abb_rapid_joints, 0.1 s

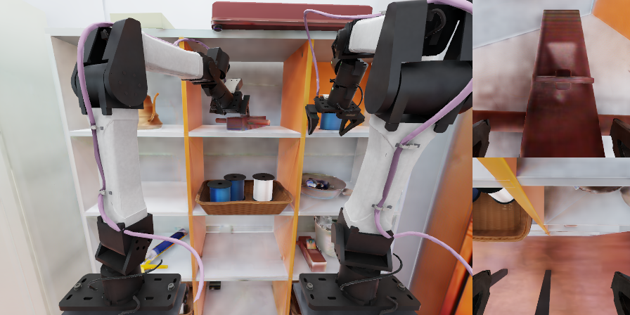R joints -12 75 91 -79 -7 -10, 279 -260 614, 47 3 -88, 0 -100 -3, 90. L joints -25 92 93 -28 1 1, 440 10 664, 80 -39 -45, -45 -89 -1, 89. Camera -299 13 676, 97 -1 -24, -1 -100 1
T_ROB_R: MoveAbsJ [-12.1,75.0,91.3,-78.9,-7.1,-10.3], vmax, fine, tool0;
T_ROB_R: g_MoveTo 89.6;
T_ROB_L: MoveAbsJ [-25.3,91.5,92.6,-27.9,0.8,1.1], vmax, fine, tool0;
T_ROB_L: g_MoveTo 88.6;

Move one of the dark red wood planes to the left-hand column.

T_ROB_L: MoveAbsJ [-25.2,91.5,94.2,-24.9,3.4,1.4], vmax, fine, tool0;
T_ROB_L: g_MoveTo 89.4;
